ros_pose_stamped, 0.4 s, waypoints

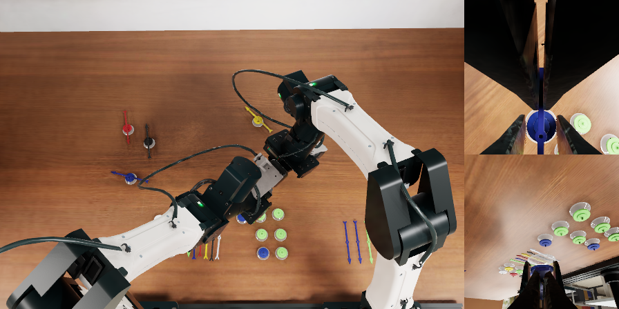R 285 -56 105, -31 35 -88, -78 -63 2, 3. L 267 -33 89, 45 -54 -72, -78 -63 -2, 24. Camera 9 28 897, 38 1 -92, 0 -100 -1
right_pose: {position: {x: 0.2850, y: -0.0560, z: 0.1051}, orientation: {x: -0.874, y: 0.422, z: 0.222, w: 0.094}}
right_gripper: {position: 0.0028}
left_pose: {position: {x: 0.2667, y: -0.0333, z: 0.0888}, orientation: {x: 0.835, y: -0.401, z: 0.344, w: 0.156}}
left_gripper: {position: 0.0243}

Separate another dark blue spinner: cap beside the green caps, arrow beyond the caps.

right_pose: {position: {x: 0.2911, y: -0.0558, z: 0.1082}, orientation: {x: -0.879, y: 0.414, z: 0.218, w: 0.092}}
right_gripper: {position: 0.0000}
left_pose: {position: {x: 0.2664, y: -0.0302, z: 0.0834}, orientation: {x: 0.845, y: -0.386, z: 0.338, w: 0.153}}
left_gripper: {position: 0.0000}
